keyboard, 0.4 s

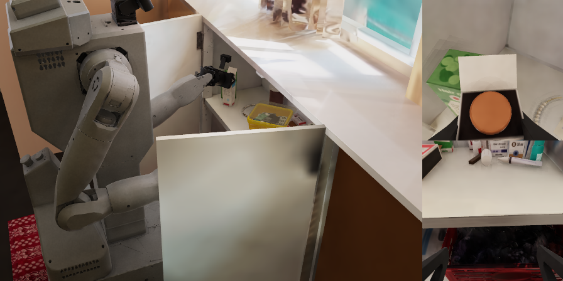R 147 1078 1338, 86 37 35, 36 2 -93, 88. L 82 968 1894, 49 46 74, 83 0 -55, 39. Camera 1613, 0 56 83, 100 0 0

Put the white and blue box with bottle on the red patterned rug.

L> a14 r20 s12 i1 x6
